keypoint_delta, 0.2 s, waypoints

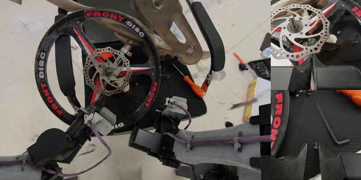R 141 558 184, 23 33 92, 97 -2 -24, 22. L -80 460 186, 51 5 86, 73 51 -46, 2. Camera 1044, 4 90 42, 100 -5 0

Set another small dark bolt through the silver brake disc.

R504498499496487504505488502 L500500500503503498497498502
